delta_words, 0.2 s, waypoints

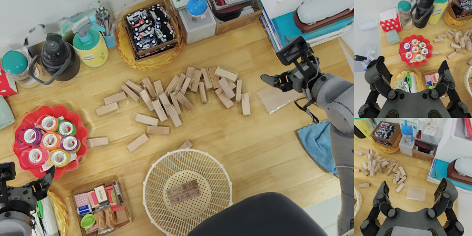R 263 1057 391, -52 56 65, 77 -2 63, 121. L -367 1057 109, -10 59 80, 99 -2 14, 121. Camera 1275, 0 98 22, 100 0 0

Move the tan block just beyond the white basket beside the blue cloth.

R right 7 up 1 near 3 L right 11 down 7 away 4 tipnear 1 cw 3 close 10
